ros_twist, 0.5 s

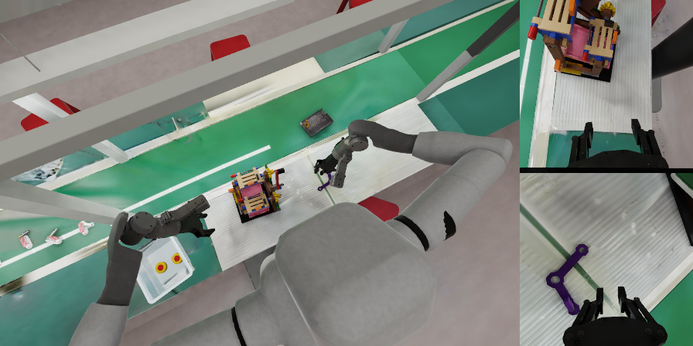R 275 -270 65, -3 37 -93, 58 76 28, 21. L 269 229 192, -13 -53 -84, -97 -10 21, 57. Camera 129 95 1014, 26 -13 -96, -45 -89 0

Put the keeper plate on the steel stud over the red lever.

right_twist: {linear: {x: -0.011, y: -0.115, z: -0.014}, angular: {x: -0.64, y: -0.19, z: 0.58}}
right_gripper: {position: 0.020}
left_twist: {linear: {x: -0.048, y: 0.250, z: -0.045}, angular: {x: 0.28, y: -0.14, z: 0.17}}
left_gripper: {position: 0.057}
